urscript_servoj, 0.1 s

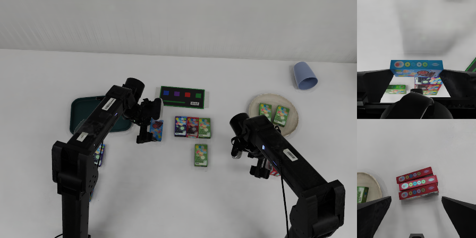R joints 20 106 84 -78 37 -44, 327 -296 73, 5 -60 -80, -92 28 -27, 87. L joints -15 125 108 -64 28 74, 426 107 47, 0 -49 -87, 100 -1 0, 81. Camera 18 18 883, 48 1 -88, 4 -100 1
servoj([0.3554, 1.8474, 1.4720, -1.3542, 0.6402, -0.7685]) # right
rq_move(2) # right
servoj([-0.2578, 2.1789, 1.8906, -1.1096, 0.4870, 1.2910]) # left
rq_move(21) # left

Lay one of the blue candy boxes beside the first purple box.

servoj([0.3614, 1.8636, 1.4603, -1.3871, 0.6771, -0.8256]) # right
rq_move(0) # right
servoj([-0.2436, 2.2355, 1.9375, -1.0605, 0.6014, 1.2873]) # left
rq_move(35) # left
